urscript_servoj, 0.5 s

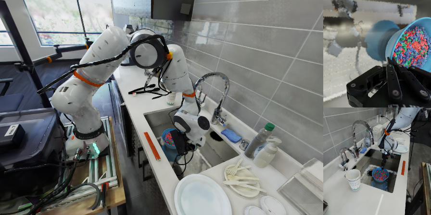R joints -18 42 3 -120 43 148 -56, 493 -82 84, -2 41 -91, 0 91 41, 4. Camera 110 -593 801, 34 75 -56, 93 -38 6
servoj([-0.3191, 0.7293, 0.0461, -2.1014, 0.7462, 2.5795, -0.9846])
rq_move(244)

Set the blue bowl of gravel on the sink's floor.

servoj([-0.3531, 0.7878, 0.0764, -2.0776, 0.7845, 2.6202, -1.0451])
rq_move(255)
